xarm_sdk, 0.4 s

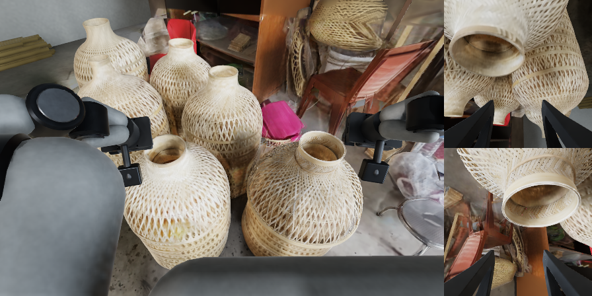R 457 -270 756, 56 -12 -82, 21 98 0, 46. L 457 271 747, 56 12 -82, -20 98 0, 46. Base. Camera 63 61 1127, 70 0 -71, -1 -100 0
right.set_servo_cartesian([456.8, -270.4, 756.1, 179.9, 35.1, 167.9])
right.set_gripper_position(435)
left.set_servo_cartesian([456.7, 270.6, 747.0, 179.9, 35.2, -168.3])
left.set_gripper_position(432)
base.move(0.0, 0.0, 0.0)

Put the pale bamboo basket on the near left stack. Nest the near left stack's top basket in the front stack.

right.set_servo_cartesian([456.7, -270.4, 756.0, 180.0, 35.1, 167.9])
right.set_gripper_position(437)
left.set_servo_cartesian([456.7, 270.6, 747.0, 180.0, 35.2, -168.3])
left.set_gripper_position(430)
base.move(18.9, -7.2, 0.6)
